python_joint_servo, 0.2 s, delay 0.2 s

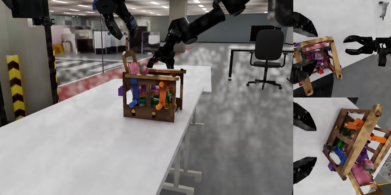R joints -41 -58 67 -73 -8 -30 44, 438 -219 109, 14 69 -71, 90 21 38, 63. L joints -73 24 -68 -76 15 31 -81, 499 -12 299, -23 -54 -81, -95 29 7, 56. Camera 174 842 318, 27 -92 -27, -96 -28 0
right.servo_j([-0.715, -1.009, 1.175, -1.268, -0.138, -0.517, 0.770])
right.gripper.move(0.063)
left.servo_j([-1.281, 0.415, -1.189, -1.329, 0.266, 0.541, -1.417])
left.gripper.move(0.056)

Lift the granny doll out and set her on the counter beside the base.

left.servo_j([-1.348, 0.406, -1.277, -1.407, 0.155, 0.401, -1.465])
